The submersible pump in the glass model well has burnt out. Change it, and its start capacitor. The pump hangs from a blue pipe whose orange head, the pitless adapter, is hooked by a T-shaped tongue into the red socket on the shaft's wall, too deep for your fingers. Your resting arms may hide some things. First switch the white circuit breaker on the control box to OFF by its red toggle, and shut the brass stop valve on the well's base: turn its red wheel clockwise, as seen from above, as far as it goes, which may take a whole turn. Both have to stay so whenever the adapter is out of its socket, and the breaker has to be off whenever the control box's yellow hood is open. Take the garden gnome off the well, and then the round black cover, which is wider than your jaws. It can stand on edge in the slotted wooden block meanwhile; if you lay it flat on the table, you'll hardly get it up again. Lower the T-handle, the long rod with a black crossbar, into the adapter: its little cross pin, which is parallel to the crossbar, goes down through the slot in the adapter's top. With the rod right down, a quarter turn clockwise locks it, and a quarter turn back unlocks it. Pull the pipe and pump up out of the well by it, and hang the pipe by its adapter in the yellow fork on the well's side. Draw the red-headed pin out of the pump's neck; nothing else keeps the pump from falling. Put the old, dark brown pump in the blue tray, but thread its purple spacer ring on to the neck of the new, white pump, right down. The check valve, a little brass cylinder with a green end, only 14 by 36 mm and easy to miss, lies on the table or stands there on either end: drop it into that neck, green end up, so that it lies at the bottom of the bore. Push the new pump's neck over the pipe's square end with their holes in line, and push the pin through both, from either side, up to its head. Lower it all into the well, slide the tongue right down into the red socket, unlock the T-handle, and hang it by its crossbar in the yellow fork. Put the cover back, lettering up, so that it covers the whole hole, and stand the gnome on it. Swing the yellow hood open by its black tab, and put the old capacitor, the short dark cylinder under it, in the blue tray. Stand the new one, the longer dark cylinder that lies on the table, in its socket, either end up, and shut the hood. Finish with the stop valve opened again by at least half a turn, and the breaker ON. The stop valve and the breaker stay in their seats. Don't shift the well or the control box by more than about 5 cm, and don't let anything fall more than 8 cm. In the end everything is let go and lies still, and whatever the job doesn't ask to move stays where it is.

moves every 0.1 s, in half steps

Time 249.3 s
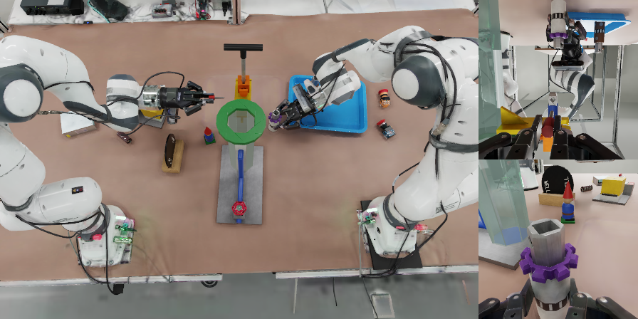C568 R529771398416546471467500594040e611638362 L473720398600500499501501600014e371623338

R470426493500478498490
R448420490500462498490
R430430487498450498490
R420448487496446496490
R416470487496444496490
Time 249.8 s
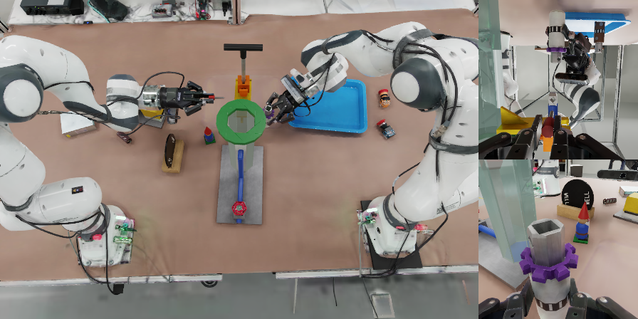C568 R519760397425547454446497584040e608638361 L473720398600500499501501600014e371623338

R416488491494444496490
R418498495494444496490
R424502499494446494490
R446504502494458494490
R456496504496464494490
